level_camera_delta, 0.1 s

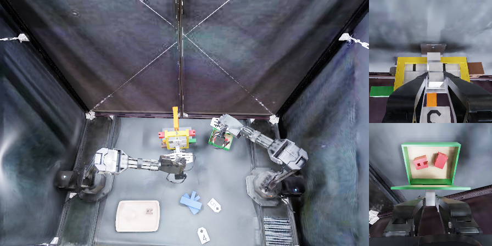R 230 1109 532, 13 96 25, -92 3 38, 16. L -37 1160 416, -3 78 63, -100 0 -6, 18. Camera 1236, 0 89 45, 100 0 0

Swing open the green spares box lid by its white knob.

R502496514488501506496 L500500500500500500491
